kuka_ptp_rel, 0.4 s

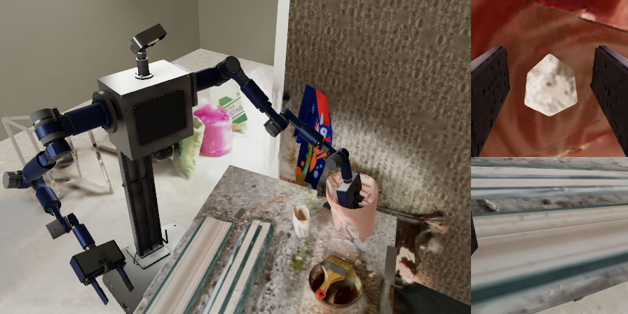R joints -138 72 108 -128 32 18 -23, 437 -396 169, 91 0 -42, 12 -96 25, 86. L joints -131 -70 113 -31 -26 52 -12, 649 615 56, 28 12 -95, 27 -96 -4, 47. Torso joints 674. Base. Head 25 50. Camera 1334 -673 1290, -62 54 -56, 66 75 0

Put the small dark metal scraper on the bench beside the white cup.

L: PTP_REL {A1 9.35, A2 6.28, A3 -3.71, A4 -30.77, A5 1.16, A6 19.06, A7 -7.08}
L: GRIP(46.7)
SET_base({forward 0.1, left 0.0, turn_left -0.08})
